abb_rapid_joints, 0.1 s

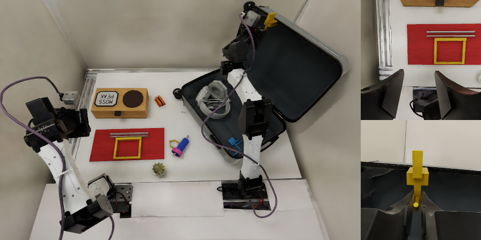R joints 10 125 116 56 59 -48, 551 -367 451, 49 -78 38, -86 -50 9, 10. L joints 30 55 77 -73 18 22, 192 369 278, 67 3 -74, 3 -100 -1, 51. Camera -180 5 950, 52 -2 -86, -2 -100 2
T_ROB_R: MoveAbsJ [10.0,125.1,116.1,56.1,59.3,-48.5], vmax, fine, tool0;
T_ROB_R: g_MoveTo 9.8;
T_ROB_L: MoveAbsJ [30.2,55.1,76.6,-73.1,18.1,22.0], vmax, fine, tool0;
T_ROB_L: g_MoveTo 50.8;

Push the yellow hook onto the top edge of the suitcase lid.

T_ROB_R: MoveAbsJ [8.9,125.7,118.3,54.1,58.5,-46.9], vmax, fine, tool0;
T_ROB_R: g_MoveTo 0.0;
T_ROB_L: g_MoveTo 51.6;
